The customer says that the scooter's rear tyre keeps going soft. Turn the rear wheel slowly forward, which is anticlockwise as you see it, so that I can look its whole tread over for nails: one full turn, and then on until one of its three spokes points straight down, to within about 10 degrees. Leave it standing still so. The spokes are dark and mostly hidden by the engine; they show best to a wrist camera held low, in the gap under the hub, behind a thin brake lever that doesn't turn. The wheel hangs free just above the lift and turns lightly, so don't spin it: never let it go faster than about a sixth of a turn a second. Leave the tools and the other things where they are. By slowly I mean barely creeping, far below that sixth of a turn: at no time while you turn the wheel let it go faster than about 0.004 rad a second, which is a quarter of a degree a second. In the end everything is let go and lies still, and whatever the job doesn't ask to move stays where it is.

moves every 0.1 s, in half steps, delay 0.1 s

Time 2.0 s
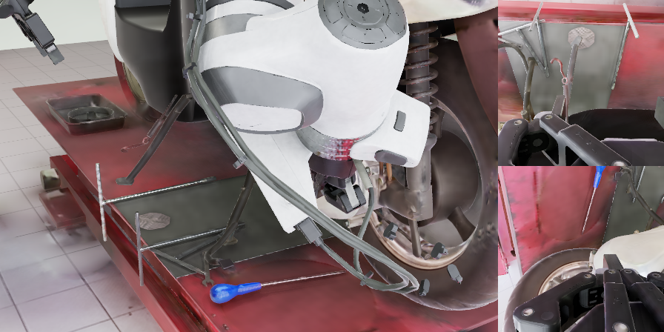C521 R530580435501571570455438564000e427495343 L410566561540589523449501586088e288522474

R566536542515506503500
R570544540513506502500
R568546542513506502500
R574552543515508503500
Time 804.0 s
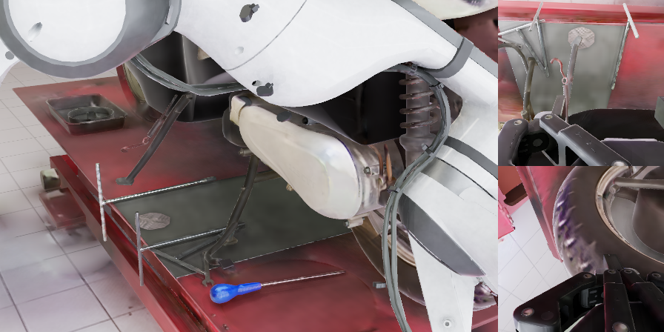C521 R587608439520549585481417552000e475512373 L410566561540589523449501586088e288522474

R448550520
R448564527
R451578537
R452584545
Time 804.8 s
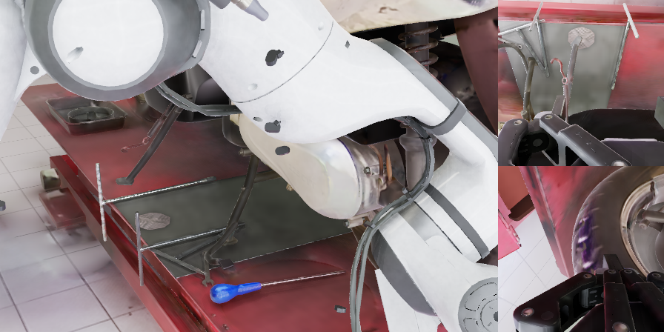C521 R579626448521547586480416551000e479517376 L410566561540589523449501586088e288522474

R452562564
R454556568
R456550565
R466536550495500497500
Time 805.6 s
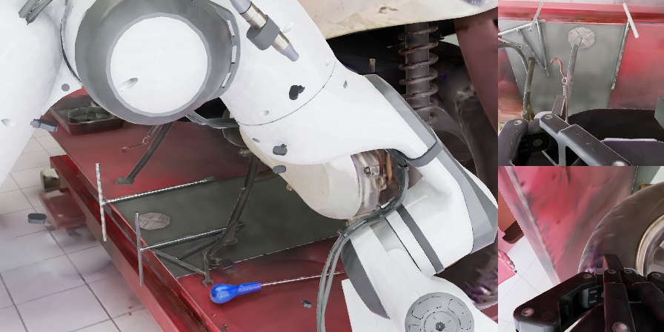C521 R573637462520547586481416550000e483522382 L410566561540589523449501586088e288522474

R476518532495500494500
R476518528495500494500
R476516525495500494500
R477516523496500495500
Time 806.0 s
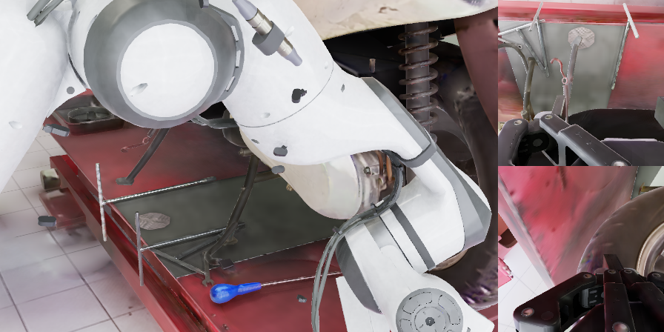C521 R571639466520547586481416550000e483523384 L410566561540589523449501586088e288522474

R477514523496500495500
R479514520493500496500
R480512515493500496500
R480510511493500496500
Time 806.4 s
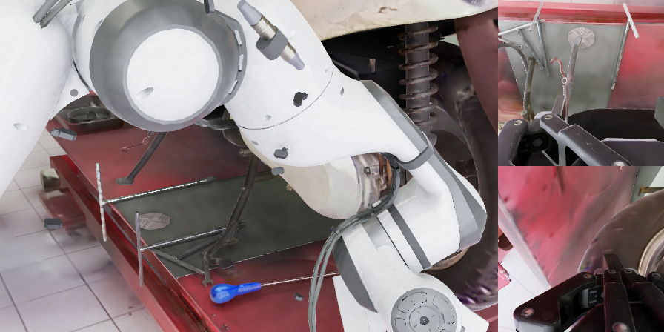C521 R571640468520547586481416550000e483524385 L410566561540589523449501586088e288522474

R480508508496500495500
R481508506496500495500
R481508506496500495500
R481508504
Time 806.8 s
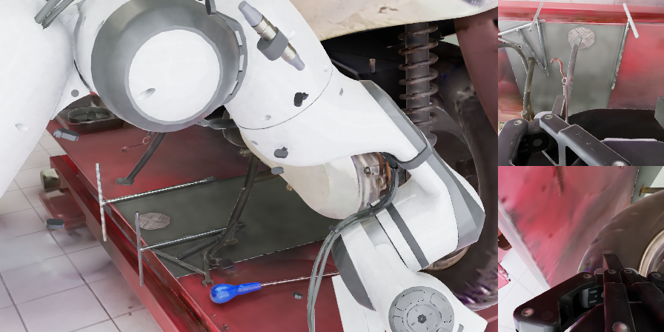C521 R571640469521547586480416551000e483524385 L410566561540589523449501586088e288522474

R482504502
R487500498
R492496494
R495494494
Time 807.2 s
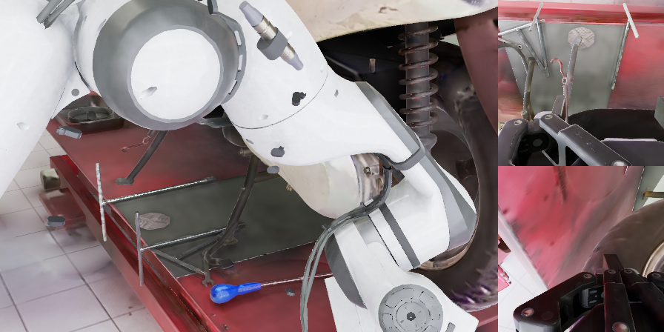C521 R569642470521548585479417552000e483524386 L410566561540589523449501586088e288522474

R497492493
R499490494
R501492496
R501494496
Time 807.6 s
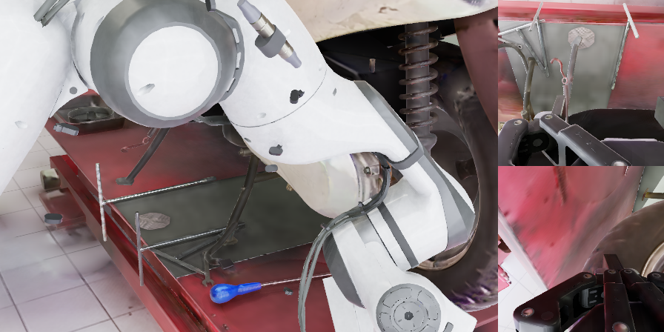C521 R568641470521548585478417552000e482523386 L410566561540589523449501586088e288522474

hold
hold
hold
hold
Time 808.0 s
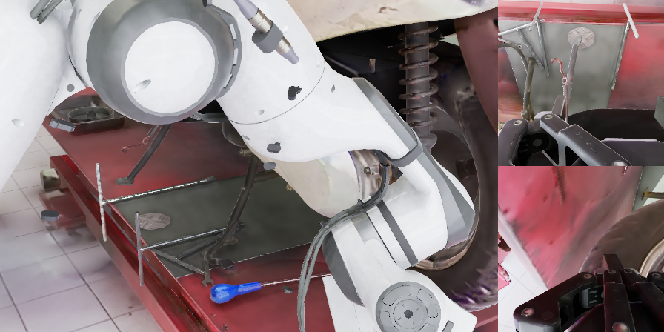C521 R568641469522548585479417552000e482523386 L410566561540589523449501586088e288522474

hold
R502500501501502503500
R502500501500500500500
R503500502
hold
R504500501501502503500
R504500501500500500500
R504500501
R506500502
R506500502501500503500
R507500500500500500500
R507500500
R504502501
R503504499499500502500
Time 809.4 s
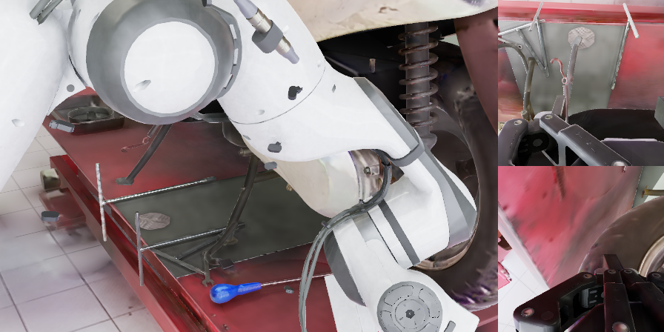C521 R569640469522548585479417552000e482523386 L410566561540589523449501586088e288522474

R503504499
R503504499498498499500
R503504499
R503504499499498502500
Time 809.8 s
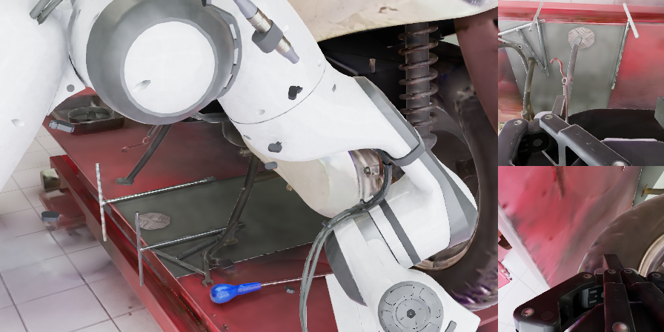C521 R570640469522548585479417552000e482523386 L410566561540589523449501586088e288522474

R502504501
R502504501500498500500
R503504502
R503504499502500501500
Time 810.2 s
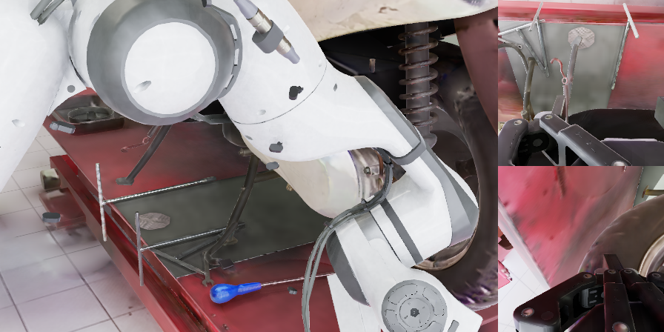C521 R570640469521548585479417552000e482523386 L410566561540589523449501586088e288522474

R503502499
R503498499501500498500
hold
R502496501
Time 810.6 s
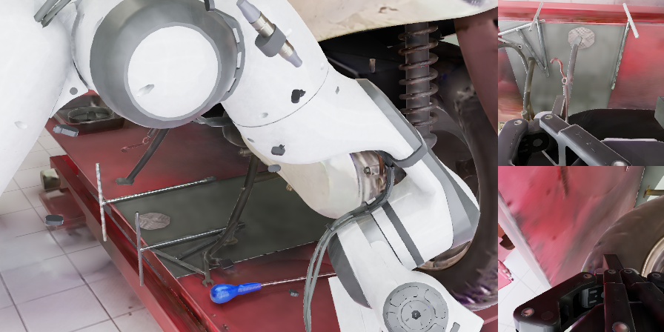C521 R570641469521548585479417552000e483524386 L410566561540589523449501586088e288522474

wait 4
R498498499502500501500
hold
R500498500501498498500
R500498500500500500500
hold
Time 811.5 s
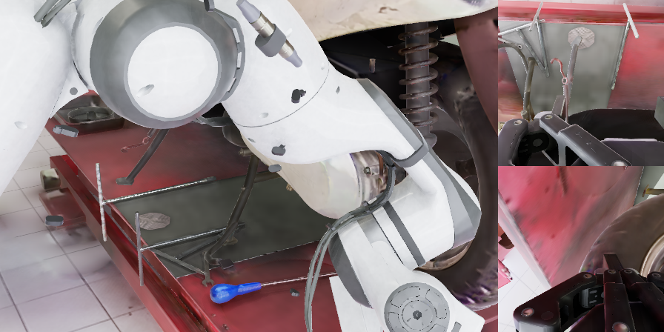C521 R571640469522548585479417552000e483524386 L410566561540589523449501586088e288522474

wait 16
R500500500
hold
hold
hold
hold
hold
hold
R500500500
hold
hold
R502500501
hold
hold
hold
hold
hold
hold
R501502498
hold
hold
hold
R503500499
hold
hold
hold
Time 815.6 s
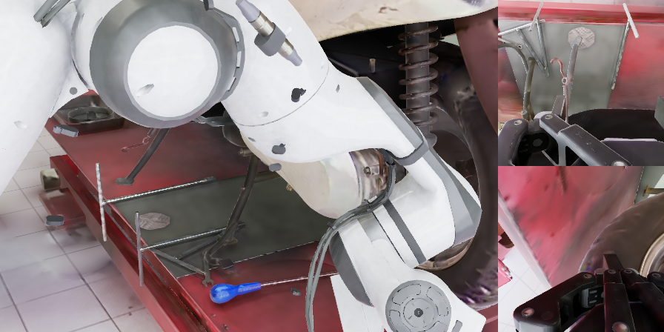C521 R571640469522548585479417552000e483524386 L410566561540589523449501586088e288522474

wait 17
R502500501
hold
hold
hold
hold
hold
hold
hold
hold
R500500500
hold
hold
R502500501
hold
hold
hold
hold
hold
hold
hold
hold
hold
hold
hold
hold
R501500498
hold
hold
hold
hold
hold
hold
hold
hold
hold
R502500501
hold
hold
hold
hold
hold
hold
hold
hold
hold
hold
hold
hold
hold
hold
hold
R502500501
R502498501
R503498499
R501500498
hold
hold
hold
hold
hold
R500500500
hold
hold
hold
hold
R502500501
hold
hold
hold
hold
hold
hold
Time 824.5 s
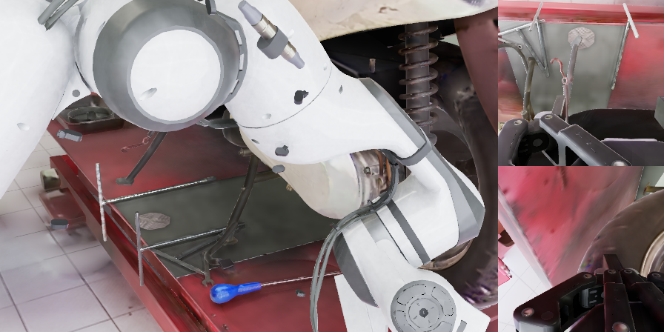C521 R572640469522548585479417552000e483524386 L410566561540589523449501586088e288522474

hold
hold
hold
hold
hold
hold
hold
hold
R500498500
hold
hold
R500500500
hold
R500500500
R501500498
hold
R503500499
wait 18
R500498500
hold
hold
hold
R500500500
hold
hold
R502500501
hold
hold
hold
hold
hold
hold
hold
hold
R500500500
hold
R501500498
R501500498
R503500499
R502500501
R500500500
hold
hold
hold
hold
R500500500
hold
hold
hold
hold
hold
hold
R501500498
R503500499
hold
hold
hold
hold
hold
hold
hold
hold
hold
hold
hold
hold
R502498501
hold
hold
hold
hold
hold
hold
hold
hold
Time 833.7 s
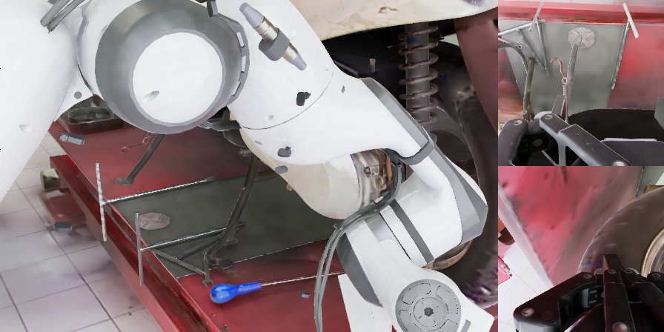C521 R573640469521549585479417552000e484525386 L410566561540589523449501586088e288522474

hold
hold
hold
R503498502
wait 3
R504498501
R504498501
R504498501
R504498501
R504498501
R504498501
R504498501
R504498501
R504498501
R504498501
R504498501
R506498502
R506498502
R506498502
R506498502
R506498502
R506498502
R506498502
R506498502
R506498502
R506498502
R506498502
R506498502
R506498502
R506498502
R506498502
R506498502
R506498502
R506498502
R506498502
R506498502
R506498502
R506498502
R506498502
R506498502
R506498502
R506498502
R506498502
R506498502
R508498503
R508498503
R509498501
R509498501
R508498503
R509498501
R509498501
R509498501
R509498501
R509498501
R509498501
R509498501
R509498501
R509498501
R509498501
R509498501
R509498501
R509498501
R509498501
R509498501
R509498501
R509498501
R509498501
R509498501
R509498501
R509498501
R509498501
R509498501
R511496502
R511496502
R511496502
R511496502
R511496502
R511496502
R511496502
R511496502
R511496502
R511496502
R511496502
R512496503
R512496503
R512494503
R512494503
R512494503
R512494503
R512494503
R512494503
R512494503
R512494503
R514494505
R514494505
R514494505
R514494505
R514494505
R514494505
R514492505
R514492505
R514492505
R514492505
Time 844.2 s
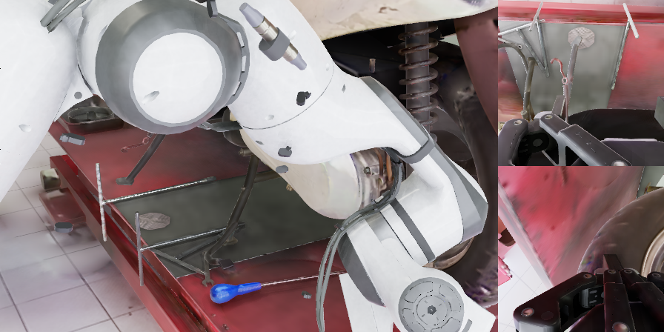C521 R573640469520549585479418553000e484525386 L410566561540589523449501586088e288522474

R514492505
R514492505
R515492506
R515492506
R515492506
R515492506
R515492506
R515492506
R515492506
R515490506
R515490506
R515490506
R515490506
R515490506
R515490506
R515490506
R515490506
R515490506
R515490506
R515490506
R515490506
R515490506
R515490506
R515490506
R515490506
R515490506
R515490506
R515490506
R515490506
R515490506
R517490504
R517490504
R517490504
R517490504
R517490504
R517490504
R517490504
R517490504
R517490504
R517490504
R517490504
R517490504
R517490504
R517490504
R517490504
R517490504
R517490504
R517490504
R517490504
R517490504
R517490504
R517490504
R517490504
R517490504
R517490504
R517490504
R517490504
R517490504
R517490504
R517490504
R517490504
R517490504
R517490504
R517490504
R517490504
R517490504
R517490504
R517490504
R518490502
R518490502
R518490502
R518490502
R518490502
R518490502
R518490502
R518490502
R518490502
R518490502
R518490502
R518490502
R518490502
R518490502
R518490502
R518490502
R518490502
R518490502
R518490502
R518490502
R518490502
R518490502
R518490502
R518490502
R518490502
R518490502
R518490502
R518490502
R518490502
R518488502
R518488502
R518488502
R518488502
R518488502
R518488502
R518488502
R518488502
R518488502
R518488502
R518488502
R518488502
R518488502
R518488502
R518488502
R518488502
R518488502
R518488502
R518488502
R518488502
R518488502
R518488502
R519488501
R519488501
R519488501
R518488502
R519488501
R519488501
R519488501
R519488501
R519488501
R519488501
R519488501
R519488501
R519488501
R519488501
R519488501
R519488501
R519488501
R519488501
R519488501
R519488501
R519488501
R519488501
R519488501
R519488501
R519488501
R519488501
R519488501
R519488501
R519488501
R519488501
R519488501
R519488501
R519488501
R519488501
R519488501
R519488501
R519488501
R519488501
R519488501
R519488501
R519488501
R519488501
R519488501
R519488501
R519488501
R519488501
R519488501
R519488501
R519488501
R519488501
R519488501
R519488501
R520488499
R520488499
R520488499
R520488499
R520488499
R520488499
R520488499
R520488499
R520488499
R520488499
R520488499
R520488499
R520488499
R520488499
R520488499
R520488499
R520488499
R520488499
R520488499
R520486499
R520486499
R520486499
R520486499
R520486499
R520486499
R520486499
R520486499
R520486499
R520486499
R520486499
R520486499
R520486499
R520486499
R520486499
R520486499
R520486499
R520486499
R520486499
R520486499
R520486499
R520486499
R520486499
R520486499
R520486499
R520486499
R520486499
R520486499
R520486499
R520486499
R520486499
R520486499
R520486499
R520486499
R520486499
R520486499
R520486499
R520486499
R521486497
R521486497
R520486499
R520486499
R520486499
R520486499
R520486499
R520486499
R520486499
R521486497
R521486497
R521486497
R520486499
R520486499
R521486497
R521486497
R520486499
R521486497
R521486497
R521486497
R521486497
R521486497
R521486497
R521486497
R521486497
R521486497
R521486497
R521486497
R521486497
R521486497
R521486497
R521486497
R521486497
R521486497
R521486497
R521486497
R521486497
R521486497
R521486497
R521486497
R521486497
R521486497
R521486497
R521486497
R521486497
R521486497
R521486497
R521486497
R521486497
R521486497
R521486497
R521486497
R521486497
R521486497
R521486497
R521486497
R521486497
R521486497
R521486497
R521486497
R521486497
R521486497
R521486497
R521486497
R521486497
R521486497
R521486497
R521486497
R522486496
R522486496
R522486496
R521486497
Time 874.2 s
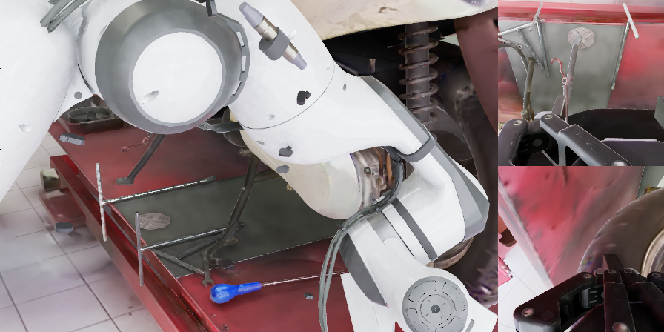C521 R574640468520549585479418553000e484525386 L410566561540589523449501586088e288522474

R521486497
R521486497
R521486497
R521486497
R521486497
R521486497
R521486497
R521486497
R521486497
R522486496
R521486497
R521486497
R522486496
R522486496
R522486496
R521486497
R522486496
R522486496
R522486496
R522486496
R522486496
R521486497
R521486497
R521486497
R521486497
R522486496
R521486497
R521486497
R522486496
R521486497
R521486497
R522486496
R522486496
R522486496
R522486496
R522486496
R522486496
R522486496
R522486496
R522486496
R522486496
R522486496
R522486496
R522486496
R522486496
R522486496
R522486496
R522486496
R522486496
R522486496
R522484496
R522484496
R522486496
R522484496
R522484496
R522486496
R522486496
R522484496
R522484496
R522484496
R522484496
R522484496
R522484496
R522484496
R522484496
R522484496
R522484496
R522484496
R522484496
R523484494
R523484494
R523484494
R522484496
R522484496
R522484496
R522484496
R522484496
R522484496
R522484496
R522484496
R522484496
R522484496
R522484496
R522484496
R522484496
R522484496
R522484496
R522484496
R522484496
R522484496
R522484496
R522484496
R522484496
R522484496
R522484496
R522484496
R523484494
R523484494
R523484494
R522484496
R522484496
R523484494
R523484494
R523484494
R523484494
R523484494
R523484494
R523484494
R523484494
R523484494
R523484494
R523484494
R523484494
R523484494
R523484494
R523484494
R523484494
R523484494
R523484494
R523484494
R523484494
R523484494
R523484494
R523484494
R523484494
R523484494
R523484494
R523484494
R523484494
R523484494
R523484494
R523484494
R523484494
R523484494
R523484494
R523484494
R523484494
R523484494
R523484494
R524484492
R523484494
R523484494
R523484494
R523484494
R523484494
R523484494
R523484494
R523484494
R523484494
R523484494
R523484494
R523484494
R523484494
R523484494
R523484494
R523484494
R523484494
R523484494
R523484494
R523484494
R524484492
R524484492
R524484492
R523484494
R523484494
R523484494
R523484494
R523484494
R524484492
R524484492
R523484494
R523484494
R524484492
R524484492
R524484492
R524484492
R524484492
R524484492
R524484492
R524484492
R524484492
R524484492
R524484492
R524484492
R524484492
R524484492
R524484492503506499500
R524484492502504497500
R524484492502504494500
R524484492502504497500
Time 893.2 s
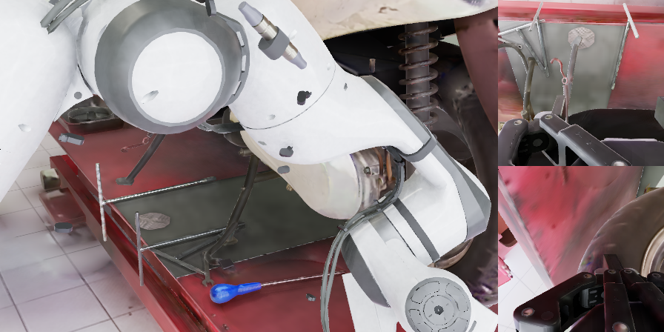C521 R574640468519549585480417552000e484525386 L410566561540589523449501586088e288522474

R524484492
R524484492
R524484492502504494500
R524484492502504497500
R524484492
R524484492
R524484492502504494500
R524484492502504497500
R524484492
R524484492
R524484492502504494500
R524484492502504494500
R524484492502504494500
R524484492502504494500
R524484492502504494500
R524484492502504494500
R524484492502504494500
R524484492502504494500
R524484492502504494500
R524484492502504494500
R524484492502504494500
R524484492502504494500
R524484492502504494500
R524484492502504494500
R524484492502504497500
R524484492501506498500
R524484492502504497500
R524484492502504494500
R524484492502504497500
R524484492502506497500
R524484492502504497500
R524484492502504494500
R524484492502504497500
R524484492502506497500
R524484492502504497500
R524484492502504494500
R524484492502504497500
R524484492502506497500
R524484492502504497500
R524484492502504494500
R524484492502504497500
R524484492502506497500
R524484492502504497500
R524484492502504494500
R524484492502504497500
R524484492502506497500
R524484492502504497500
R524484492502504494500
R524484492502504497500
R524484492502506497500
R524484492502504497500
R524484492502504494500
R524484492502504497500
R524484492502506497500
R524484492502504497500
R524484492502504494500
R524484492502504497500
R524484492502506497500
R524482492502504497500
R524482492502504494500
R524482492502504497500
R524482492502506497500
R524482492502504497500
R526482491502504494500
R526482491502504497500
R524482492502506497500
R524482492502504497500
R524482492502504494500
R524482492502504497500
R524484492504506498500
R524484492502506497500
R524482492502504494500
R524482492502504494500
R524484492502504494500
R524484492502504494500
R524482492502504494500
R524484492502504494500
R524484492502504494500
R524484492502504494500
R524482492502504494500
R524484492502504494500
R524484492502504494500
R524484492502504494500
R524484492502504494500
R524484492502504494500
R524482492502506497500
R524484492504506498500
R524482492502506497500
R524482492502504494500
R526482491502506497500
R526482491502506497500
R526482491502504497500
R526482491502504494500
R526482491502506497500
R524484492504506498500
R524482492502506497500
R524482492502504494500
R524482492502506497500
R526482491504506498500
R526482491502506497500
R526482491502504494500
R526482491502506497500
R526482491502506497500
R526482491502506497500
R526482491502504494500
R526482491502506497500
R526482491502506497500
R526482491502506497500
R526482491502504494500
R526482491502506497500
R526482491502506497500
R526482491502506497500
R526482491502504494500
R526482491502506497500
R526482491502506497500
R526482491502506497500
R526482491502504494500
R526482491502506497500
R526482491502506497500
R526482491502506497500
R526482491502504494500
R526482491502506497500
R526482491502506497500
R526482491502506497500
R526482491502504494500
R526482491502506497500
R526482491502506497500
R526482491502506497500
R526482491502504494500
R526482491502506497500
R526482491502506497500
R526482491502506497500
R526482491502504494500
R526482491502504494500
R526482491502504494500
R526482491502504494500
R526482491502504494500
R526482491502504494500
R526482491502504494500
R526482491502504494500
R526482491502504494500
R526482491502504494500
R526482491502504494500
R526482491502504494500
R526482491502504494500
R526482491502504494500
R526482491502506497500
R526482491504506498500
R526482491502506497500
R526482491502504494500
R526482491502506497500
R526482491502506497500
R526482491502506497500
R526482491502504494500
R526482491502506497500
R526482491502506497500
R526482491502506497500
R526482491502504494500
R526482491502506497500
R527482489502506497500
R527482489502506497500
R527482489502504494500
R527482489502506497500
R527482489502506497500
R526482491502506497500
R526482491502504494500
R526482491502506497500
R527482489504506498500
R527482489502506497500
R527482489502504494500
R526482491502506497500
R526482491502506497500
R526482491502506497500
R526482491502504494500
R526482491502506497500
R526482491502506497500
R526482491502506497500
R526482491502504494500
R527482489502506497500
R527482489502506497500
R527482489502506497500
R527482489502504494500
R527482489502506497500
R527482489502506497500
R527482489502506497500
R527482489502504494500
R527482489502506497500
R527482489502506497500
R526482491502506497500
R527482489502504494500
R527482489502506497500
R527482489504506498500
R526482491502506497500
R526482491502504494500
R526482491502504494500
R526482491502504494500
R526482491502504494500
R526482491502504494500
R526482491502504494500
R526482491502504494500
R526482491502504494500
R526482491502504494500
R526482491502504494500
R526482491502504494500
R526482491502504494500
R526482491502504494500
R526482491502504494500
R526482491502506497500
R526482491502506497500
R526482491502506497500
R526482491502504494500
R526482491502506497500
R526482491502506497500
R526482491502506497500
R526482491502504494500
R526482491502506497500
R526482491502506497500
R527482489502506497500
R527482489502504494500
R527482489502506497500
R527482489504506498500
R526482491502506497500
R527482489502504494500
R526482491502506497500
R526482491502506497500
R526482491502506497500
R526482491502504494500
R526482491502506497500
R526482491502506497500
R526482491502506497500
R527482489502504494500
R527482489502506497500
R526482491502506497500
R526482491502506497500
R527482489502504494500
R527482489502506497500
R527482489502506497500
R526482491502506497500
R526482491502504494500
R527482489502506497500
R527482489504506498500
R527482489502506497500
R527482489502504494500
R526482491502506497500
R527482489502506497500
R526482491502506497500
R526482491502504494500
R526482491502506497500
R527482489502506497500
R527482489502506497500
R527482489502504494500
R527482489502506497500
R527482489502506497500
R527482489502506497500
R527482489502504494500
R527482489502504494500
R527482489502504494500
R526482491502504494500
R526482491503504495500
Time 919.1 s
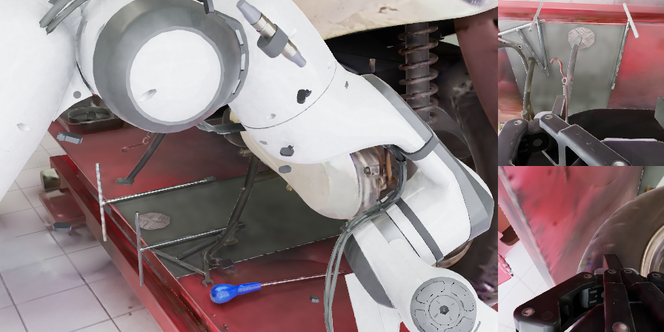C521 R575639467519549585479418553000e484525385 L410566561540589523449501586088e288522474

R526482491503504495500
R526482491503504495500
R526482491502504494500
R526482491502504494500
R526482491502504494500
R526482491502504494500
R526482491502504494500
R526482491502504494500
R526482491502504494500
R526482491502506497500
R526482491504506498500
R526482491502506497500
R526482491502504494500
R526482491502506497500
R526482491504506498500
R526482491502506497500
R526482491502504494500
R526482491502506497500
R526482491502506497500
R526482491502506497500
R526482491502504494500
R526482491502506497500
R526482491502506497500
R526482491502506497500
R526482491502504494500
R526482491502506497500
R526482491502506497500
R526482491502506497500
R526482491502504494500
R526482491502506497500
R526482491502506497500
R526482491502506497500
R526482491502504494500
R526482491502506497500
R526482491502506497500
R526482491502506497500
R526482491502504494500
R526482491502506497500
R527482489502506497500
R527482489502506497500
R527482489502504494500
R527482489502506497500
R527482489502506497500
R526482491502506497500
R526482491502504494500
R527482489502506497500
R527482489504506498500
R527482489502506497500
R527482489502504494500
R527482489502506497500
R527482489502506497500
R527482489502506497500
R527482489502504494500
R527482489502506497500
R527482489502506497500
R526482491502506497500
R527482489502504494500
R527482489502504494500
R527482489502504494500
R526482491502504494500
R526482491503504495500
R526482491503504495500
R526482491503504495500
R526482491503504495500
R526482491503504495500
R526482491503504495500
R526482491502504494500
R526482491502504494500
R526482491502504494500
R526482491502504494500
R526482491502506497500
R526482491504506498500
R526482491502506497500
R526482491502504494500
R526482491502506497500
R526482491504506498500
R526482491502506497500
R526482491502504494500
R526482491502506497500
R526482491504506498500
R526482491502506497500
R526482491502504494500
R526482491502506497500
R526482491502506497500
R526482491502506497500
R526482491502504494500
R526482491502506497500
R526482491502506497500
R526482491502506497500
R526482491502504494500
R526482491502506497500
R526482491502506497500
R526482491502506497500
R526482491502504494500
R526482491502506497500
R526482491502506497500
R526482491502506497500
R526482491502504494500
R527482489502506497500
R527482489502506497500
R527482489502506497500
R527482489502504494500
R527482489502506497500
R527482489502506497500
R527482489502506497500
R527482489502504494500
R527482489502506497500
R527482489504506498500
R526482491502506497500
R526482491502504494500
R527482489502506497500
R527482489502506497500
R527482489502506497500
R527482489502504494500
R527482489502506497500
R527482489502506497500
R527482489502506497500
R527482489502504494500
R527482489502504494500
R527482489502504494500
R526482491502504494500
R526482491503504495500
R526482491503504495500
R526482491503504495500
R526482491503504495500
R526482491503504495500
R526482491503504495500
R526482491503504495500
R526482491503504495500
R526482491502504494500
R526482491502504494500
R526482491502506497500
R526482491504506498500
R526482491502506497500
R526482491502504494500
R526482491502506497500
R526482491504506498500
R526482491502506497500
R526482491502504494500
R526482491502506497500
R526482491504506498500
R526482491502506497500
R526482491502504494500
R526482491502506497500
R526482491502506497500
R526482491502506497500
R526482491502504494500
R526482491502506497500
R526482491502506497500
R526482491502506497500
R526482491502504494500
R527482489502506497500
R527482489502506497500
R527482489502506497500
R527482489502504494500
R527482489502506497500
R527482489502506497500
R527482489502506497500
R527482489502504494500
R527482489502506497500
R527482489504506498500
R526482491502506497500
R527482489502504494500
R527482489502506497500
R527482489502506497500
R527482489502506497500
R527482489502504494500
R527482489502506497500
R527482489504506498500
R526482491502506497500
R526482491502504494500
R527482489503506495500
R527482489502506497500
R527482489503506495500
R527482489502504494500
R527482489503506495500
R527482489502506497500
R527482489503506495500
R527482489502504494500
R527482489502504494500
R527482489502504494500
R527482489502504494500
R526482491502504494500
R526482491503504495500
R526482491503506495500
R526482491503504495500
R526482491503504495500
R526482491503504495500
R526482491503504495500
R526482491503504495500
R526482491503504495500
R526482491503506495500
R526482491502506497500
R526482491504506498500
R526482491502506497500
R526482491503504495500
R526482491503506495500
R526482491504506498500
R526482491503506495500
R526482491502504494500
R526482491503506495500
R526482491504506498500
R526482491503506495500
R526482491502504494500
R527482489503506495500
R527482489504506498500
R527482489503506495500
R527482489502504494500
R527482489503506495500
R527482489504506498500
R527482489503506495500
R527482489502504494500
R527482489503506495500
R527482489502506497500
R527482489503506495500
R527482489502504494500
R527482489503506495500
R527482489502506497500
R527482489503506495500
R527482489502504494500
R527482489503506495500
R527482489502506497500
R527482489503506495500
R527482489502504494500
R527482489503506495500
R527482489504506498500
R527482489503506495500
R527482489502504494500
R527482489503506495500
R527482489502506497500
R527480489503506495500
R527482489502504494500
R527480489503506495500
R527482489502506497500
R527480489503506495500
R527480489502504494500
R527480489503506495500
R527480489504506498500
R527480489503506495500
R527480489502504494500
R527482489502504494500
R527482489502504494500
R527482489502506494500
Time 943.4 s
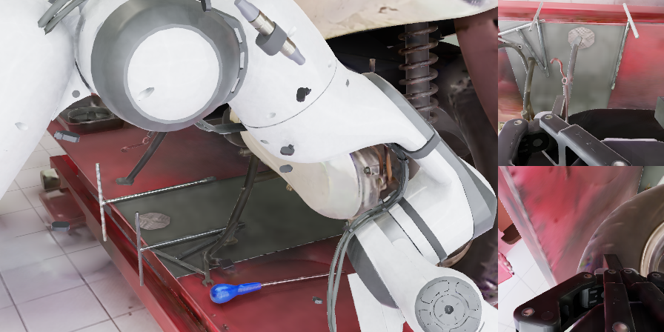C521 R575638466518550585479418553000e484524385 L410566561540589523449501586088e288522474

R527482489503506495500
R527482489503506495500
R527482489503506495500
R527482489503506495500
R526482491503506495500
R526482491503506495500
R527482489503506495500
R527482489503506495500
R526482491503506495500
R526482491503506495500
R527482489503506495500
R527482489504506498500
R527482489503506495500
R527482489503506495500
R527482489503506495500
R527482489504506498500
R527482489503506495500
R527482489502506494500
R527482489503506495500
R527482489504506498500
R527482489503506495500
R527482489502504494500
R527482489503506495500
R527482489502506497500
R527482489503506495500
R527482489502504494500
R527482489503506495500
R527482489502506497500
R527482489503506495500
R527482489502504494500
R527482489503506495500
R527482489504506498500
R527482489503506495500
R527480489502504494500
R527482489503506495500
R527482489502506497500
R527482489503506495500
R527482489502506494500
R527482489503506495500
R527480489502506497500
R527480489503506495500
R527480489502506494500
R527480489503506495500
R527482489502506497500
R527480489503506495500
R527480489502506494500
R527480489503506495500
R527480489502506497500
R527480489503506495500
R527480489502506494500
R527480489503506495500
R527480489502506497500
R527480489503506495500
R527480489502506494500
R527480489503506495500
R527480489502506497500
R527480489503506495500
R527480489502506494500
R527480489502506494500
R527480489502506494500
R527480489502506494500
R527480489502506494500
R527480489502506494500
R527480489502506494500
R527480489502506494500
R527480489502506494500
R527480489502506494500
R527480489502506494500
R527480489502506494500
R527480489502506494500
R527480489502506494500
R527480489503506495500
R527480489502506497500
R527480489503506495500
R527480489502506494500
R527480489503506495500
R527480489504506498500
R528480487503506495500
R528480487502506494500
R527480489503506495500
R527480489502506497500
R527480489503506495500
R527480489502504494500
R528480487503506495500
R528480487502506497500
R527480489503506495500
R527480489502506494500
R527480489503506495500
R527480489502506497500
R527480489503506495500
R528480487502506494500
R528480487503506495500
R528480487502506497500
R528480487503506495500
R528480487502506494500
R527480489503506495500
R527480489502506497500
R527480489503506495500
R528480487502506494500
R528480487503506495500
R528480487502506497500
R528480487503506495500
R528480487502506494500
R527480489503506495500
R528480487502506497500
R528480487503506495500
R528480487502506494500
R527480489503506495500
R527480489504506498500
R528480487503506495500
R528480487502506494500
R528482487503506495500
R527482489502506497500
R528482487503506495500
R528482487502506494500
R528482487503506495500
R528482487502506497500
R528482487503506495500
R528480487502506494500
R528480487502506494500
R528482487502506494500
R528482487502506494500
R528482487502506494500
R528482487502506494500
R528480487502506494500
R528482487502506494500
R528482487502506494500
R528482487502506494500
R528482487502506494500
R528482487502506494500
R528482487502506494500
R528482487502506494500
R528482487503506495500
R528482487502506497500
R528482487503506495500
R528482487502506494500
R528480487503506495500
R528480487502506497500
R528480487503506495500
R528480487502506494500
R528482487503506495500
R526482486502506497500
R526482486503506495500
R526482486502506494500
R526482486503506495500
R526482486502506497500
R526482486503506495500
R526480486502506494500
R526480486503506495500
R526482486502506497500
R526482486503506495500
R526482486502506494500
R526482486503506495500
R526482486502506497500
R526482486503506495500
R526482486502506494500
R526482486503506495500
R526482486502506497500
R526482486503506495500
R526482486502506494500
R526482486503506495500
R526482486502506497500
R526482486503506495500
R526482486502506494500
R526482486503506495500
R526482486502506497500
R526482486503506495500
R526482486502506494500
R526482486503506495500
R526482486502506497500
R526482486503506495500
R526482486502506494500
R526482486502506497500
R526482486502506497500
R526482486502506497500
R526482486502506494500
R526482486502506497500
R526482486502508497500
R526482486502506497500
R526482486502506494500
R526482486502506494500
R526482486502506494500
R526482486502506494500
R526482486502506494500
R526482486502506494500
R526482486502506494500
R526482486502506494500
R526482486502506494500
R526482486502506494500
R526482486502506494500
R526482486502506494500
R526482486502506494500
R526482486502506494500
R526482486502506497500
R526482486502508497500
R526482486502506497500
R526482486502506494500
R526482486502506497500
R526482486502508497500
R526482486502506497500
R526482486502506494500
R526482486502506497500
R526482486502508497500
R526482486502506497500
R526482486502506494500
R526482486502506497500
R526482486502508497500
R526480486502506497500
R526482486502506494500
R526482486502506497500
R526482486502508497500
R526482486502506497500
R526482486502506494500
R526482486502506497500
R526482486502508497500
R526482486502506497500
R526480486502506494500
R526480486502506497500
R526482486502508497500
R526480486502506497500
R526482486502506494500
R526482486502506497500
R526482486502508497500
R526482486502506497500
R526480486502506494500
R526480486502506497500
R526482486502508497500
R526482486502506497500
R526482486502506494500
R526482486502506497500
R526482486502508497500
R526482486502506497500
R526482486502506494500
R526482486502506497500
R527480485502508497500
R527480485502506497500
R527480485502506494500
R526482486502506497500
R526482486504508498500
R526482486502506497500
R526482486502506494500
R526482486502506494500
R526482486502506494500
R526482486502506494500
R526482486502506494500
R526482486502506494500
R526482486502506494500
R526482486502506494500
R526482486502506494500
R526482486502506494500
R526482486502506494500
R526482486502506494500
R526482486502506494500
R526482486502506494500
R526482486502506497500
R526482486502508497500
R526482486502506497500
R526482486502506494500
R526482486502506497500
R526482486502508497500
R526482486502506497500
R526482486502506494500
R526482486502506497500
R526482486502508497500
R526482486502506497500
R526482486502506494500
R526482486502506497500
R526482486502508497500
R526482486502506497500
R526482486502506494500
R526482486502506497500
R526482486502508497500
R526482486502506497500
R526482486502506494500
R526482486502506497500
R526482486502508497500
R527482485502506497500
R527482485502506494500
R527482485502506497500
R526482486504508498500
R526482486502506497500
R526482486502506494500
R526482486502506497500
R526482486502508497500
R526482486502506497500
R526482486502506494500
R526482486502506497500
R526482486502508497500
R526482486502506497500
R526482486502506494500
R526482486502506497500
R526482486502508497500
R526482486502506497500
R526482486502506494500
R526482486502506497500
R526482486502508497500
R526482486502506497500
R527482485502506494500
R526482486502506497500
R526482486502508497500
R527482485502506497500
R527482485502506494500
R527482485502506494500
R526482486502506494500
R526482486502506494500
R526482486502506494500
R526482486502506494500
R526482486502506494500
R526482486502506494500
R526482486502506494500
R526482486502506494500
R526482486502506494500
R526482486502506494500
R526482486502506494500
R526482486502506494500
R526482486502506497500
R526482486504508498500
R526482486502506497500
R526482486502506494500
R526482486502506497500
R526482486502508497500
R526482486502506497500
R526482486502506494500
R526482486502506497500
R526482486502508497500
R526482486502506497500
R526482486502506494500
R526482486502506497500
R527482485502508497500
R527482485502506497500
R527482485502506494500
R527482485502506497500
R526482486502508497500
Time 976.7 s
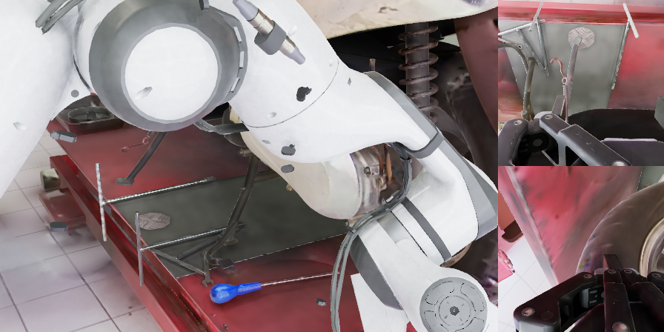C521 R576638465518549585479418553000e484524384 L410566561540589523449501586088e288522474

R526482486502506497500
R526482486502506494500
R526482486502506497500
R526482486504508498500
R526482486502506497500
R526482486502506494500
R526482486502506497500
R526482486502508497500
R526482486502506497500
R526482486502506494500
R526482486502506497500
R526482486502508497500
R526482486502506497500
R526482486502506494500
R526482486502506497500
R526482486502508497500
R526482486502506497500
R526482486502506494500
R526482486502506497500
R527482485502508497500
R527482485502506497500
R527482485502506494500
R527482485502506497500
R526482486504508498500
R526482486502506497500
R526482486502506494500
R526482486502506497500
R526482486502508497500
R526482486502506497500
R526482486502506494500
R526482486502506494500
R526482486502506494500
R526482486502506494500
R526482486502506494500
R526482486502506494500
R526482486502506494500
R526482486502506494500
R526482486502506494500
R526482486502506494500
R526482486502506494500
R526482486502506494500
R526482486502506494500
R526482486502506494500
R526482486502506497500
R526482486502508497500
R526482486502506497500
R526482486502506494500
R526482486502506497500
R526482486502508497500
R526482486502506497500
R526482486502506494500
R526482486502506497500
R526482486502508497500
R526482486502506497500
R526482486502506494500
R526482486502506497500
R526482486502508497500
R526482486502506497500
R526482486502506494500
R527482485502506497500
R527482485502508497500
R527482485502506497500
R526482486502506494500
R526482486502506497500
R526482486504508498500
R526482486502506497500
R526482486502506494500
R526482486502506497500
R526482486502508497500
R526482486502506497500
R526482486502506494500
R526482486502506497500
R526482486502508497500
R526482486502506497500
R526482486502506494500
R526482486502506497500
R526482486502508497500
R526482486502506497500
R526482486502506494500
R526482486502506497500
R526482486502508497500
R527482485502506497500
R527482485502506494500
R527482485502506497500
R526482486504508498500
R526482486502506497500
R526482486502506494500
R526482486502506497500
R526482486502508497500
R526482486502506497500
R526482486502506494500
R526482486502506494500
R526482486502506494500
R526482486502506494500
R526482486502506494500
R526482486502506494500
R526482486502506494500
R526482486502506494500
R526482486502506494500
R526482486502506494500
R526482486502506494500
R526482486502506494500
R526482486502506494500
R526482486502506494500
R526482486502506497500
R526482486502508497500
R526482486502506497500
R526482486502506494500
R526482486502506497500
R526482486502508497500
R526482486502506497500
R526482486502506494500
R525482485502506497500
R525482485502508497500
R525482485502506497500
R525482485502506494500
R525482485502506497500
R525482485502508497500
R525482485502506497500
R525482485502506494500
R525482485502506497500
R525482485502508497500
R525482485502506497500
R525482485502506494500
R525482485502506497500
R525482485502508497500
R525482485502506497500
R526482484502506494500
R525482485502506497500
R525482485502508497500
R525482485502506497500
R525482485502506494500
R525482485502506497500
R525482485502508497500
R525482485502506497500
R525482485502506494500
R525482485502506497500
R525482485502508497500
R526480484502506497500
R526482484502506494500
R526482484502506497500
R525482485504508498500
R525482485502506497500
R525482485502506494500
R525482485502506497500
R525482485502508497500
R525482485502506497500
R525482485502506494500
R525482485502506497500
R525482485502508497500
R525482485502506497500
R525482485502506494500
R525482485502506494500
R525482485502506494500
R525482485502506494500
R525482485502506494500
R525482485502506494500
R525482485502506494500
R525482485502506494500
R525482485502506494500
R525482485502506494500
R525482485502506494500
R525482485502506494500
R525482485502506494500
R525482485502506494500
R525482485502506497500
R525482485502508497500
R525482485502506497500
R525482485502506494500
R525482485502506497500
R525482485502508497500
R525482485502506497500
R525482485502506494500
R525482485502506497500
R525482485502508497500
R525482485502506497500
R525482485502506494500
R525482485502506497500
R525482485502508497500
R525482485502506497500
R525482485502506494500
R525482485502506497500
R525482485502508497500
R525482485502506497500
R525482485502506494500
R525482485502506497500
R525482485502508497500
R525482485502506497500
R525482485502506494500
R525482485502506497500
R525482485504508498500
R525482485502506497500
R525482485502506494500
R525482485502506497500
R525482485502508497500
R525482485502506497500
R525482485502506494500
R525482485502506497500
R525482485502508497500
R525482485502506497500
R525482485502506494500
R525480485502506497500
R525480485502508497500
R525480485502506497500
R525482485502506494500
R525482485502506497500
R525482485502508497500
R525482485502506497500
R525482485502506494500
R525482485502506497500
R525482485502508497500
R525482485502506497500
R525482485502506494500
R525482485502506494500
R525482485502506494500
R525482485502506494500
R525482485502506494500
R525482485502506494500
R525482485502506494500
R525482485502506494500
R525482485502506494500
R525482485502506494500
R525482485502506494500
R525482485502506494500
R525482485502506494500
R525482485502506494500
R525482485502506497500
R525482485504508498500
R525482485502506497500
R525482485502506494500
R523482487502506497500
R523482487502508497500
R523482487502506497500
R523482487502506494500
R523482487502506497500
R523482487502508497500
R523482487502506497500
R525482485502506494500
R523482487502506497500
R523482487502508497500
R525480485502506497500
R525482485502506494500
R525480485502506497500
R523480487502508497500
R523482487502506497500
R523482487502506494500
R523482487502506497500
R523480487502508497500
R523480487502506497500
R525480485502506494500
R523480487502506497500
R523480487502508497500
R523480487502506497500
R525480485502506494500
R525480485502506497500
R523480487502508497500
R523480487502506497500
R523482487502506494500
R523482487502506497500
R523482487502508497500
R523480487502506497500
R523480487502506494500
R523480487502506497500
R523480487502508497500
R523480487502506497500
R523480487502506494500
R525480485502506497500
R523480487502508497500
R523480487502506497500
R523480487502506494500
